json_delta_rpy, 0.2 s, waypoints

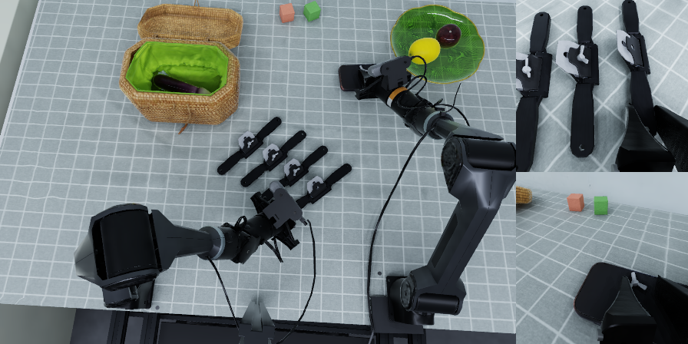R 551 -229 34, 81 37 -45, 42 -91 1, 32. L 174 -37 16, 44 -52 -73, -76 -65 0, 24. Camera -4 32 878, 30 1 -95, 5 -100 0

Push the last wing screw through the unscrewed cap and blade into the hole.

{"right": {"position": {"x": -1.0, "y": 1.8, "z": -14.8}, "rotation": {"roll": -0.2, "pitch": 0.6, "yaw": 0.0}}, "left": {"position": {"x": 0.1, "y": -0.2, "z": 0.4}, "rotation": {"roll": -0.4, "pitch": 0.6, "yaw": -0.3}, "grip": 0.01}}
